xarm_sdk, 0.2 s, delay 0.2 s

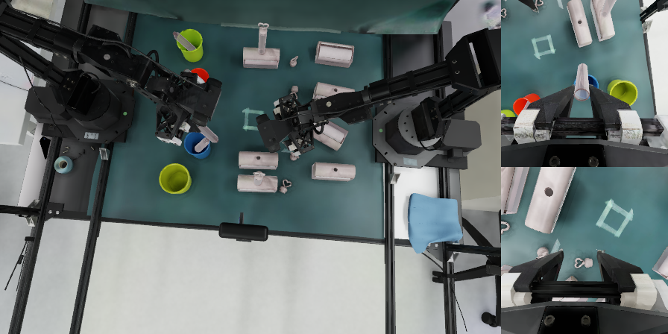R -42 -85 86, 7 29 -95, 87 45 20, 50. L -88 123 228, -10 -36 -93, -97 24 1, 20. Camera -315 -9 901, 20 1 -98, 8 -100 1
right.set_servo_cartesian([-42.3, -85.2, 86.4, 168.1, -12.8, 120.2])
right.set_gripper_position(645)
left.set_servo_cartesian([-88.0, 123.4, 227.8, 179.2, -21.8, -103.9])
left.set_gripper_position(256)

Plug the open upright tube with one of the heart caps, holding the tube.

right.set_servo_cartesian([10.4, -98.7, 79.0, 168.8, -4.0, 136.4])
right.set_gripper_position(642)
left.set_servo_cartesian([-88.0, 123.5, 227.8, 179.1, -21.7, -103.9])
left.set_gripper_position(0)
